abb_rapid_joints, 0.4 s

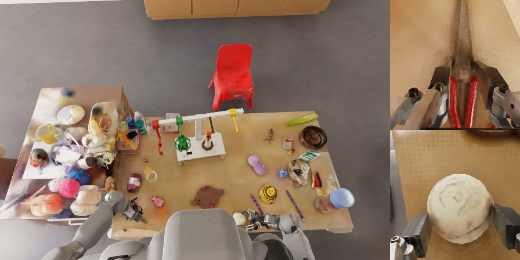R joints -100 57 41 93 -9 16 -62, 178 -242 33, 18 68 -71, 97 -26 0, 63. L joints 66 -27 4 -99 36 -18 60, 220 350 13, -11 -14 -98, -78 62 0, 27. Camera 32 10 1451, 46 -1 -89, -4 -100 -1
T_ROB_R: MoveAbsJ [-99.5,57.5,41.0,93.2,-8.7,16.5,-62.1], vmax, fine, tool0;
T_ROB_R: g_MoveTo 63.4;
T_ROB_L: MoveAbsJ [66.3,-27.4,4.4,-98.6,36.2,-18.0,60.1], vmax, fine, tool0;
T_ROB_L: g_MoveTo 26.5;

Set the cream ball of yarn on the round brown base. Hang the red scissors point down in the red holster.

T_ROB_R: MoveAbsJ [-100.1,57.3,41.5,96.0,-7.9,14.0,-62.9], vmax, fine, tool0;
T_ROB_R: g_MoveTo 59.8;
T_ROB_L: MoveAbsJ [67.4,-24.6,3.2,-101.8,34.3,-17.0,59.4], vmax, fine, tool0;
T_ROB_L: g_MoveTo 0.0;
